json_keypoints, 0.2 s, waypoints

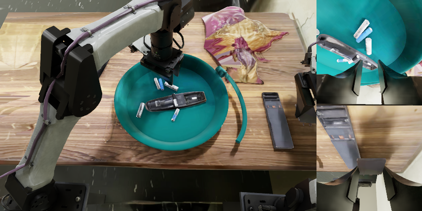R 260 -408 64, -6 4 -100, -1 -100 -4, 52. L 364 -12 68, 0 -1 -100, 88 -48 0, 34. Camera 7 -1 599, 43 5 -90, 5 -100 -2
{"right": {"points": [267.0, -412.1, 183.5, 260.5, -371.8, 65.0, 259.9, -443.8, 62.5]}, "left": {"points": [364.3, -11.3, 187.7, 388.1, -25.0, 67.8, 340.8, 1.1, 67.6]}}

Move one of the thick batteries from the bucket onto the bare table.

{"right": {"points": [269.4, -421.6, 183.3, 261.7, -405.5, 63.6, 262.7, -436.3, 63.4]}, "left": {"points": [364.4, -11.4, 185.9, 387.8, -24.9, 65.9, 340.9, 1.3, 65.8]}}
